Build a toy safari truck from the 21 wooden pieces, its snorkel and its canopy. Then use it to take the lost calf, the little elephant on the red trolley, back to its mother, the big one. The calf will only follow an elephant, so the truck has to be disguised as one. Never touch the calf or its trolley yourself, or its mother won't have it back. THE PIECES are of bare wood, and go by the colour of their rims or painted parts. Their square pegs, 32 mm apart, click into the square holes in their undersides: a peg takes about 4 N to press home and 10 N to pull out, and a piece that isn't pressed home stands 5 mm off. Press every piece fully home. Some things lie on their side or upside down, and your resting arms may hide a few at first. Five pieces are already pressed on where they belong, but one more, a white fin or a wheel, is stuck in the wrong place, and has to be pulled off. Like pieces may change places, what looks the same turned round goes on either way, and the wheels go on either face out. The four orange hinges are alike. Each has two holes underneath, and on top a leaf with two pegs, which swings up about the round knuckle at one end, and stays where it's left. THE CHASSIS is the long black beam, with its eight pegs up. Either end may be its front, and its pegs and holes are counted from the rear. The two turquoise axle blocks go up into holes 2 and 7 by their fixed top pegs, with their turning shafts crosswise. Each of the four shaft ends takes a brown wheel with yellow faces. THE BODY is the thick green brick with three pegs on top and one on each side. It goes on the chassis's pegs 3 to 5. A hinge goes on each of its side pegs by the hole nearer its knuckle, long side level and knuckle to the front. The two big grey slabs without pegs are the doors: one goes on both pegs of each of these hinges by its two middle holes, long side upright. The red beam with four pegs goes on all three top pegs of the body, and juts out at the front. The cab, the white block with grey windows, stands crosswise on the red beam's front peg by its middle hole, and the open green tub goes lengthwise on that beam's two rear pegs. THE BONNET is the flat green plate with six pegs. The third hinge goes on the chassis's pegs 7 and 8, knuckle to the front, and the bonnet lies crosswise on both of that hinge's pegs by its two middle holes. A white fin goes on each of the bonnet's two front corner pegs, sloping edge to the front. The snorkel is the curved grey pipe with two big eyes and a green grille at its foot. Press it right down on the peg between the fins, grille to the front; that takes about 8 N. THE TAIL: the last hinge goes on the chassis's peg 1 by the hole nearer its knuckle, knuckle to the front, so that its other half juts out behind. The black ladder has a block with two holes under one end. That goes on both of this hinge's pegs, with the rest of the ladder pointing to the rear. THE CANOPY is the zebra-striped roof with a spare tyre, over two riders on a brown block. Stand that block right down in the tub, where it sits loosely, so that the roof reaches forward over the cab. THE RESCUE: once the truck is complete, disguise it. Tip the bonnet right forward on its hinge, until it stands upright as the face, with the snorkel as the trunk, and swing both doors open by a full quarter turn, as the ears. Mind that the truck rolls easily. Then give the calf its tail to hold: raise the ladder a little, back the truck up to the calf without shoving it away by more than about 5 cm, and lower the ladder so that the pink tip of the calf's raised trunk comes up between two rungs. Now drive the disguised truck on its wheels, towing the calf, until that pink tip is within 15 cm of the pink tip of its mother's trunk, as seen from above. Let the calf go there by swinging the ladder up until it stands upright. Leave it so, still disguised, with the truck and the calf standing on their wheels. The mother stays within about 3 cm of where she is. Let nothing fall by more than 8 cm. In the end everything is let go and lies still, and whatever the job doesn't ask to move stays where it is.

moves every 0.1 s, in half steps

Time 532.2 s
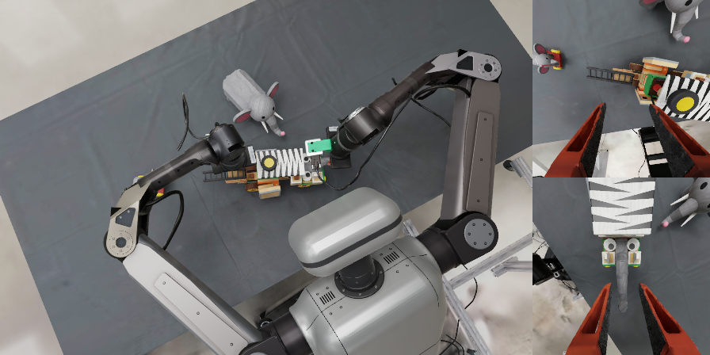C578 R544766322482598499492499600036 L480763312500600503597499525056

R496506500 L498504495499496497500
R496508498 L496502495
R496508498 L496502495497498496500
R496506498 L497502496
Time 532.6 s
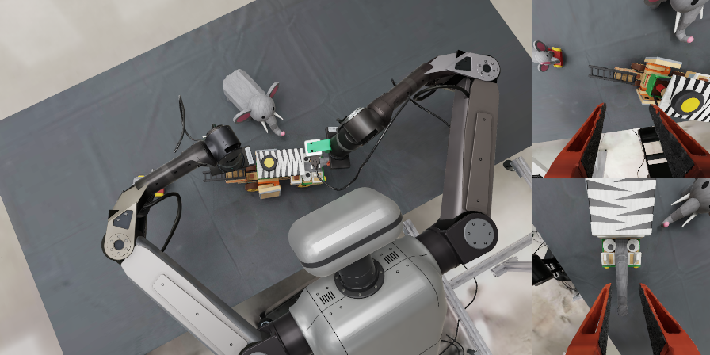C578 R544767322481598499492499600036 L479763311500600503596499526056

R496506498 L497504496499498497500
R496504498 L499502497
R496504498 L499502497497498496500
R496504498 L499502497
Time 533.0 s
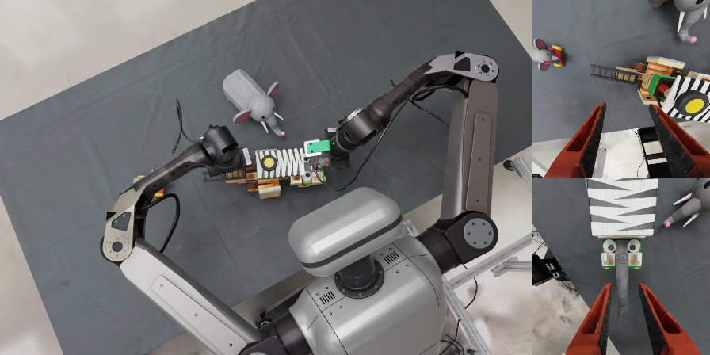C578 R543768322481598499492499600036 L477764311501600502596499527056

R496504498 L499502497
R498504499 L499502497499498497500
R498504499
R498504499 L501502498
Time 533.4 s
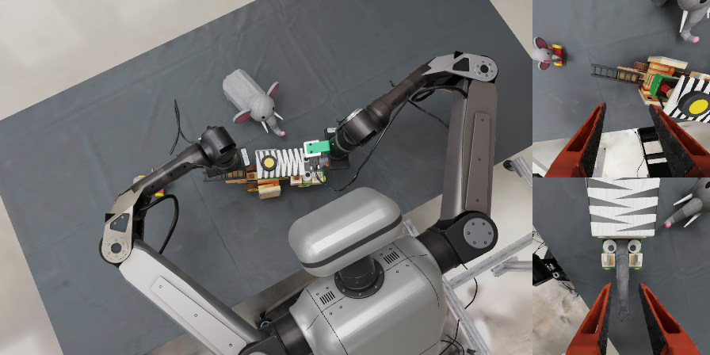C578 R543768322481598499492499600036 L476764311501600502596499528056

R498504499 L501500498499498497500
R498504499 L499500497
R496504500 L501502498
R496504498 L501502498499498497500
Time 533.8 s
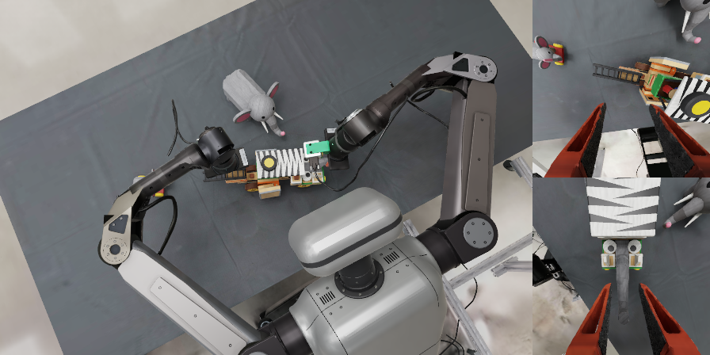C578 R543769322481598499492499600036 L476765310501600502596498529056

R496504498 L501502498
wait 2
L505500498
L505500498
L504500500
hold
L504500500
L504500500
L504500500
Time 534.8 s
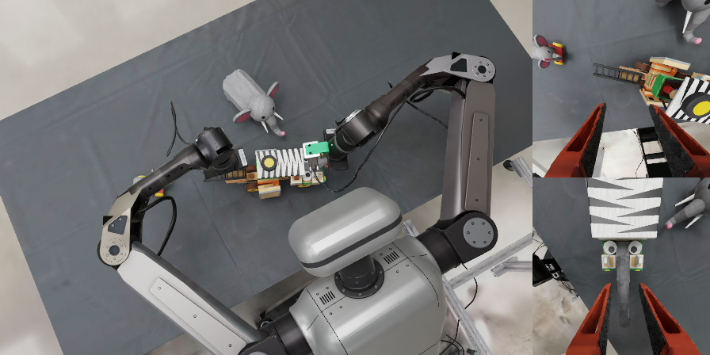C578 R543769321481598499491499600036 L475765310501600502595498530056

hold
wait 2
R498510499498502499500
R495522497
R494524494
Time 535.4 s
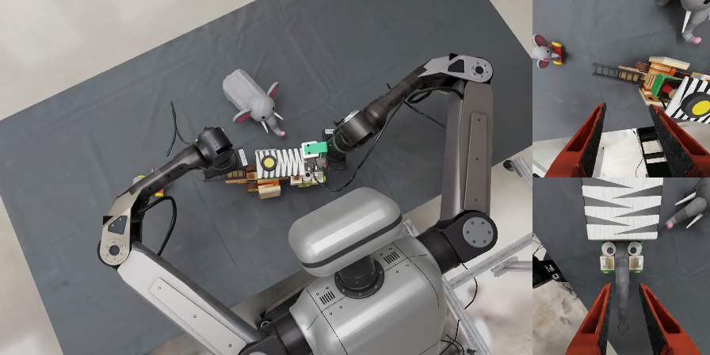C578 R542772321481598499492500600036 L475765310502600502595498530056

R495526493
R496528495
R497524496
R497522496
